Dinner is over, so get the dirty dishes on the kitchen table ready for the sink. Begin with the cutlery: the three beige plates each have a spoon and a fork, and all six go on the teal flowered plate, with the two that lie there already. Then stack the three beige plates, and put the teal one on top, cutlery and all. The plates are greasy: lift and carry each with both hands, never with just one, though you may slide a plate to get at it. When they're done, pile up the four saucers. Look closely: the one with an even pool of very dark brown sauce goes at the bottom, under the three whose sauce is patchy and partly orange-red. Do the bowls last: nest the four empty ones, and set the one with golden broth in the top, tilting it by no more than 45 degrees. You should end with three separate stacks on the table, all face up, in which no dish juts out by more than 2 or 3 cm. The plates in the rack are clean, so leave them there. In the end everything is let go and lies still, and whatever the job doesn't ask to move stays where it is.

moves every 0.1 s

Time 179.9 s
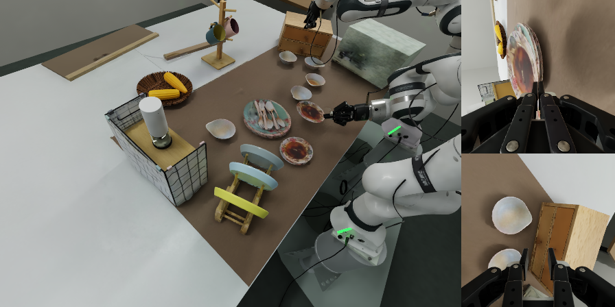C554 R617619562500583555498445583030e729560479 L623656421411542516541590489004e651545331

L452489412504482504497
L452489413504482504497
L454492417504483504497
L457495422504483503497
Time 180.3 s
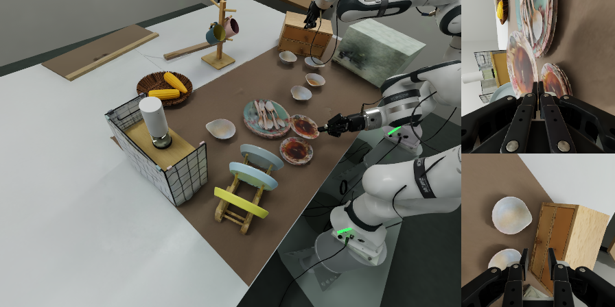C554 R617619562500583555498445583030e729560479 L609656396408539496539592497004e648544320

L469511442504488503497
L480524460504493502497
L490530477503497502497
L496533488503499501497
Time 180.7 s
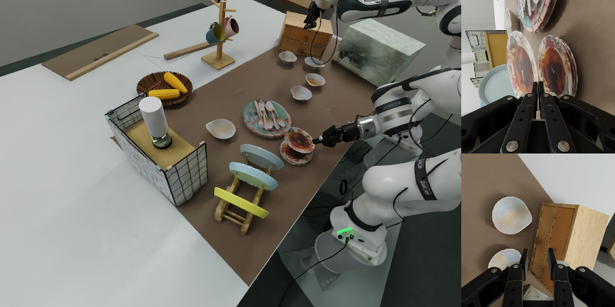C554 R617619562500583555498445583030e729560479 L604662385409539489539592502004e647544319

L496528495503500502497
L496522498503501502497
L495513500503501502497
L495506502503501502497
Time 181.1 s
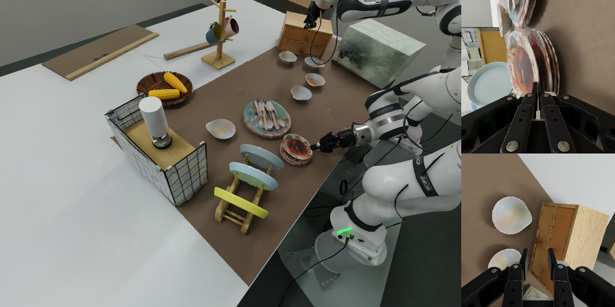C554 R617619562500583555498445583030e729560479 L604669383409539487539592502004e648544327

L495500504503502502497
L495498504503502502497
L495497503503502502497
L495498502503502502497
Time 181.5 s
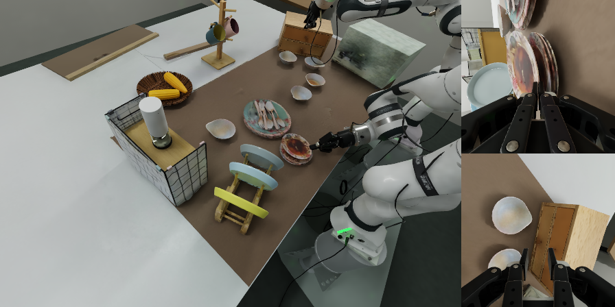C554 R617619562500583555498445583030e729560479 L604670384408538488538592502004e649544328

L496498501502502501497
L498499499
L499500498
L500500497
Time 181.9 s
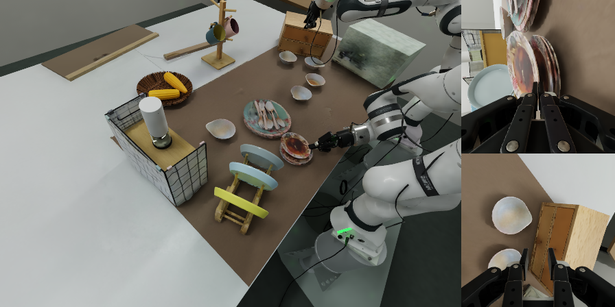C554 R617619562500583555498445583030e729560479 L603670384408537489537593503004e649544328

L500499498
L500498499
L500498499
L500498500
